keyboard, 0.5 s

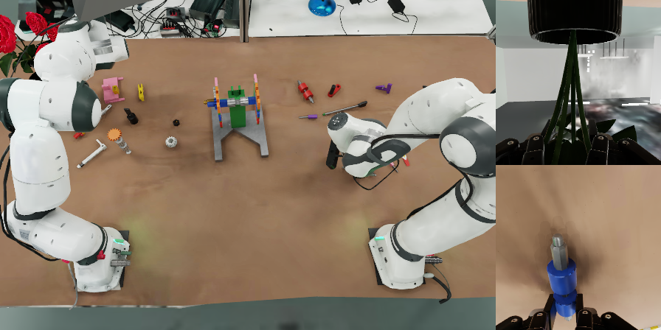R 456 1148 460, 50 85 -14, 27 0 96, 26. L -781 875 780, -99 3 -16, 16 0 -99, 36. Camera 1172, 0 92 39, 100 0 0

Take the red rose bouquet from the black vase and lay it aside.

R> x26 L> d4 r36 x36
